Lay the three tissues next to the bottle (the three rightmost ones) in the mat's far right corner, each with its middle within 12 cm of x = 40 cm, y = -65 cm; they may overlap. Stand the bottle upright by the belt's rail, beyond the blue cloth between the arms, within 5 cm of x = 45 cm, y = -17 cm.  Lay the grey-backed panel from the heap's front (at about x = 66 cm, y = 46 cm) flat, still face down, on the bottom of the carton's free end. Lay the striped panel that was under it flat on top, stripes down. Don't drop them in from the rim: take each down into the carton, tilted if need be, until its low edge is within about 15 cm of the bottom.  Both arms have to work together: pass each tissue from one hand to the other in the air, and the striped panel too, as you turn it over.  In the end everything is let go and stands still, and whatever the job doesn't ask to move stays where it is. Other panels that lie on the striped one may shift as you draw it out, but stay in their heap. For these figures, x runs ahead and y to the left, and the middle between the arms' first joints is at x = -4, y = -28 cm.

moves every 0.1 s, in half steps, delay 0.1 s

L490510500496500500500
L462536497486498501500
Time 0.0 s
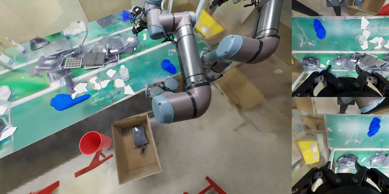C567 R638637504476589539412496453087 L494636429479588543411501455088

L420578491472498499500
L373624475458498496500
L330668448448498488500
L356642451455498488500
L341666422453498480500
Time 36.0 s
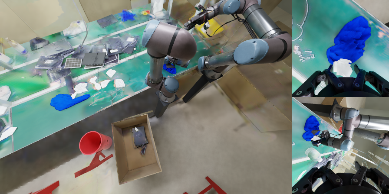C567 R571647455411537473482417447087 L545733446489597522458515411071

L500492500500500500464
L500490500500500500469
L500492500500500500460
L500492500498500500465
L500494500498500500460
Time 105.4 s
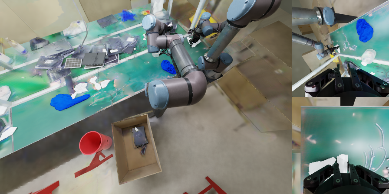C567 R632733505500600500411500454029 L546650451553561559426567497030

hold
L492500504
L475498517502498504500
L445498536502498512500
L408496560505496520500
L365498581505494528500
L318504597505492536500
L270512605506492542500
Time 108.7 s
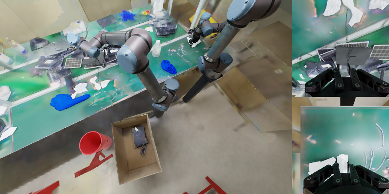C567 R632733505500600500411500454029 L383696441498588547400501496030

L490508490
L494504496
L498502498
hold
hold
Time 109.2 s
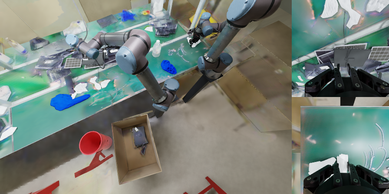C567 R632733505500600500411500454029 L381697439498588547400500496030

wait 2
L498502500502502502500
L490506502506508506500
L480514505512516512500
L470526505519526519500
L460536506525536529500
L452544504532546539500
L446548498536554549500
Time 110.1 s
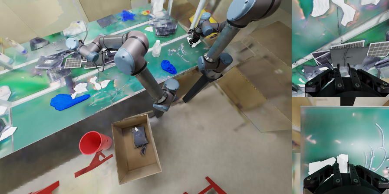C567 R632733505500600500411500454029 L378700439496585553400493505030

L444552492540560558500
L445552482541564568500
L451552472543566576500
L461552463541566584500
L472550453539564589500
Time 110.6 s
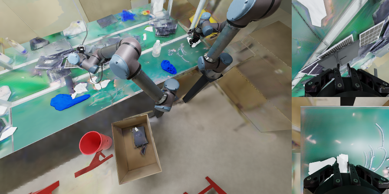C567 R632733505500600500411500454029 L369708438492570571414460530030

L484548447538562593500
L496544442534556593500
L506540440529552589500
L514536441527544583500
L518530445523538573500
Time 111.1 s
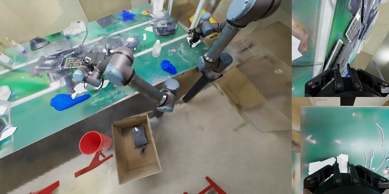C567 R632733505500600500411500454029 L366714430488550586454421540030

L518524453518530561500
L517518465514520546500
L513512477507512530500
L508508488505506518500
L506504494502504508500
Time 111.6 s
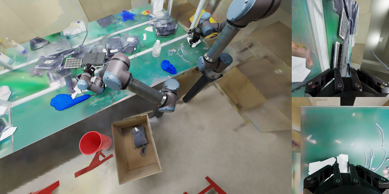C567 R632733505500600500411500454029 L369718424488538592486408537030

L504502496
hold
hold
hold
hold
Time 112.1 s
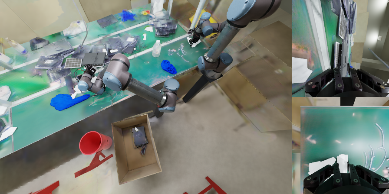C567 R632733505500600500411500454029 L369718423488537592488407536030

hold
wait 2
R500500500500500500526 L498504512
R500500500500500500526 L499508524
R500500500500500500526 L497514534
R500498500500500500526 L498516542
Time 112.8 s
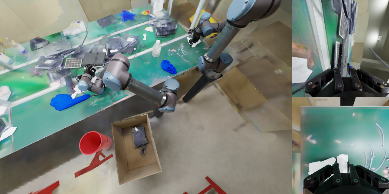C567 R632733505500600500411500454029 L369719424488538592487408536030

R500498500500500500525 L498518544
R500498500500500500510 L498518546
L497516538
L497512538
R500500500 L496510540
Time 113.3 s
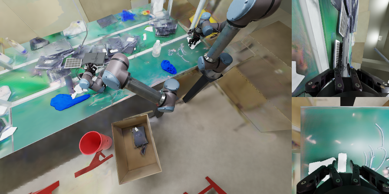C567 R632733504500600500411500454055 L369722431488538592487408536030

L495506532
L495504536
L493502538
L494502542
R500500500 L494502542
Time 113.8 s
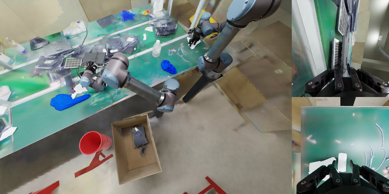C567 R632732505500600500411500454055 L368722436488538592487408536030

R500496500 L495502532
R500492500 L497500524
R500480500 L499498514500500502470
R500470500 L498498508500500502470
R500464500 L498496504500500502470
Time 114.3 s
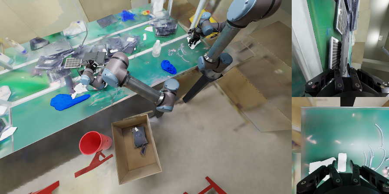C567 R632732504500600500411500454055 L368723440488538592487408536030

R500462500 L498494504
R500470502 L500492502500500502481
R500480502 L500490502500500500484
R500488502 L500478502500500500484
R500494502 L500468500500500500484
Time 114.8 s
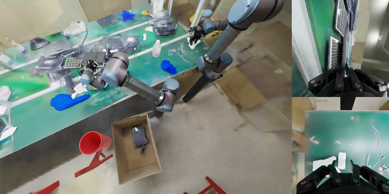C567 R632727504500600500411500454055 L368722440488538592488408536016

L500472500
R500488500 L500466500
R500480500 L500462500
R500472500 L500456500
R500468500 L500452500
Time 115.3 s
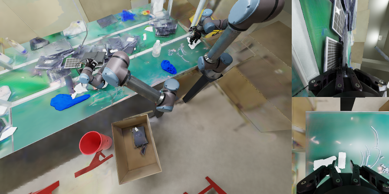C567 R632726504500600500411500454055 L368718440488538592488408536014

R500466500 L500448500
R500464500 L500448500
R500464500 L500446500
R500462500 L500446500
R500472500 L500456500
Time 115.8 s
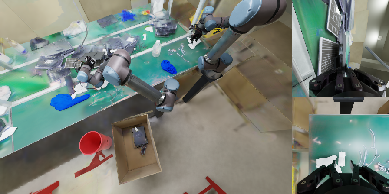C567 R632720504500600500411500454055 L368710440488538592488408536012

R500480500 L500470500
R500490500 L500480500
R500494500 L500488500
L500492500
L500494500
